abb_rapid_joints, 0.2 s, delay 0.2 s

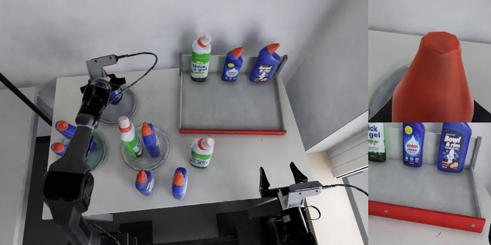R joints 1 0 1 -1 16 -2, 175 -292 168, 98 5 -21, 6 -100 4, 94. L joints -11 108 -92 20 34 -33, 527 250 184, 67 12 -73, 19 -98 0, 39. Camera 18 12 974, 39 -3 -92, -8 -100 0
T_ROB_R: MoveAbsJ [1.4,0.0,0.5,-1.3,16.2,-1.8], vmax, fine, tool0;
T_ROB_R: g_MoveTo 93.8;
T_ROB_L: MoveAbsJ [-10.6,107.7,-92.0,19.6,33.9,-32.9], vmax, fine, tool0;
T_ROB_L: g_MoveTo 39.4;

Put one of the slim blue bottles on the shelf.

T_ROB_L: MoveAbsJ [-10.6,108.1,-92.2,19.6,34.0,-32.5], vmax, fine, tool0;
T_ROB_L: g_MoveTo 16.0;
